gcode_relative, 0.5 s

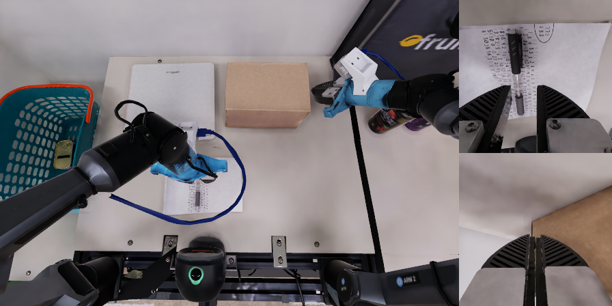R 471 -263 67, 50 49 -72, -70 71 0, 0. L 226 58 51, -8 -11 -99, 1 -99 11, 27. Camera 141 -24 583, 28 1 -96, 1 -100 -1

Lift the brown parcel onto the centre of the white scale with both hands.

T2 G91 G1 X115.9 Y5.1 Z18.4 A-9.0 B-21.5 C-11.6 S5.1
